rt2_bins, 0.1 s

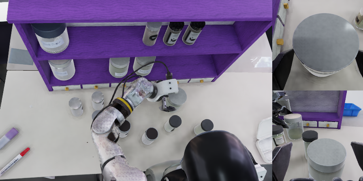R 91 -225 126, 98 13 -12, 13 -99 1, 81. L 303 -81 73, -5 -82 -57, -100 5 1, 81. Camera 13 201 859, 38 -17 -91, -12 -98 13

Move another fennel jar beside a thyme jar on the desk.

0 125 129 123 129 130 114 0 127 125 127 128 128 128 0
